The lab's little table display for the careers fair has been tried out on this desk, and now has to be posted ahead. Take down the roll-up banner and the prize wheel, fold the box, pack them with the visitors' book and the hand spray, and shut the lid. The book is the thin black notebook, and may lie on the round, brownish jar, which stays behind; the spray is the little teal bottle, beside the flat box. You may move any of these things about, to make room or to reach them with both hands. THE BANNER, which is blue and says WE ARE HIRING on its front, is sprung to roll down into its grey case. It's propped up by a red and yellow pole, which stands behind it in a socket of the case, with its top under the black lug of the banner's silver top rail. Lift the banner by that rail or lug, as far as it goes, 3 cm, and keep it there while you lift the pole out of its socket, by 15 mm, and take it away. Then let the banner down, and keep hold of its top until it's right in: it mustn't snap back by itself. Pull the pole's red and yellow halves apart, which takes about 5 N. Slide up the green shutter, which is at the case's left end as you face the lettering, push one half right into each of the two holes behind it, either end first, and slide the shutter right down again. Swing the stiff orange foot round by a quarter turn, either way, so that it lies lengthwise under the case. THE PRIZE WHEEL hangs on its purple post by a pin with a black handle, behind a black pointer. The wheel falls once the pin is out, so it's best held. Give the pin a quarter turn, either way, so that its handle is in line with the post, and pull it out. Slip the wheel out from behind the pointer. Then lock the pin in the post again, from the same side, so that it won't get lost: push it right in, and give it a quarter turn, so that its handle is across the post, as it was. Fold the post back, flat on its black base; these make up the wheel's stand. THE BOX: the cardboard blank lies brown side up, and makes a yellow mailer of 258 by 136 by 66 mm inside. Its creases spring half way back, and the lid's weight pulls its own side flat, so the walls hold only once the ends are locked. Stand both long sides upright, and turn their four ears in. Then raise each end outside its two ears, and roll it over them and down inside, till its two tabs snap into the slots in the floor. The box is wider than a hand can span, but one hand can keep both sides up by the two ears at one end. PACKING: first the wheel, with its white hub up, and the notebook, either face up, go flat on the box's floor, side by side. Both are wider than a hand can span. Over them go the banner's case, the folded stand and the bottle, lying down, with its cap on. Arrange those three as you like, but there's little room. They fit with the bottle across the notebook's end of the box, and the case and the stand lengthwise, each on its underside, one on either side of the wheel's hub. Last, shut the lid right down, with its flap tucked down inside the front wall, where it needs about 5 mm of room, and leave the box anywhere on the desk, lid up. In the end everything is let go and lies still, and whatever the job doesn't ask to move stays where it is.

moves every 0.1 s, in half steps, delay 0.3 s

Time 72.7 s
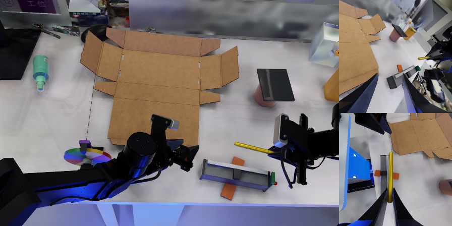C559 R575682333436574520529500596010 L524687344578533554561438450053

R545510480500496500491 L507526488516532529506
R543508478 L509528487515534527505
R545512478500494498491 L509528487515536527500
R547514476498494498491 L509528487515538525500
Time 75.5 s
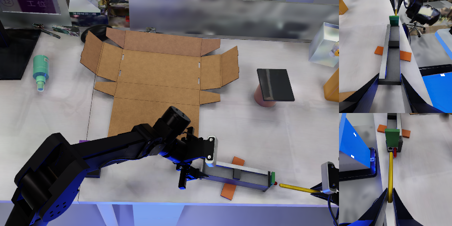C559 R611710318434574517523498597010 L543705333579559486486495401045

R492514496 L500504498
R490516497
R490516499
R492512498
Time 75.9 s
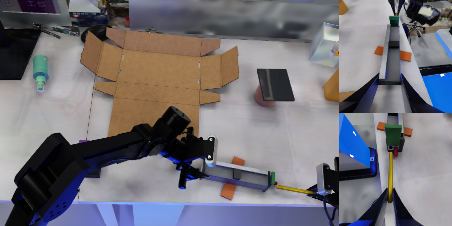C559 R609712318435574516522498598010 L543705333579559486486495401045

R496506496
R498502496
R498502496
R496502496
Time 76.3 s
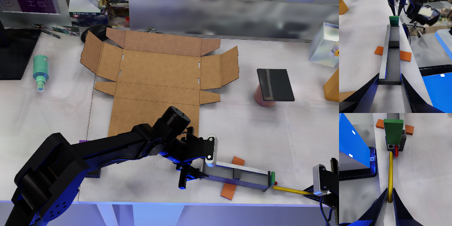C559 R608714318435574516522498598010 L543705334579559486486494401045

R496502496
R498502496
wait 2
R494500498498498502491
R488500501498498504491
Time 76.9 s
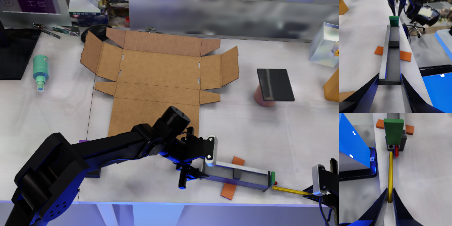C559 R608715318435574516522499598010 L543705334580559486486494401045

R484500503498498506491
R482500503
R488498503
R494498502
R498496504
R500496504
